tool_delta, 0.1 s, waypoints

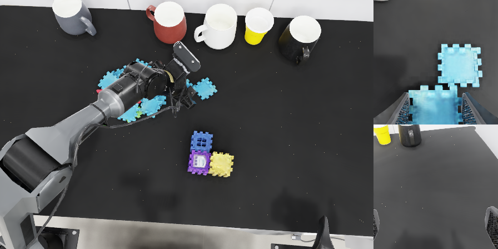R 302 597 -24, 20 44 88, 97 1 -22, 100. L -3 761 332, 39 86 32, 62 2 -79, 49. Camera 798, 0 96 28, 100 0 0

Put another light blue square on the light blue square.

R500500500 L503501498499501500490
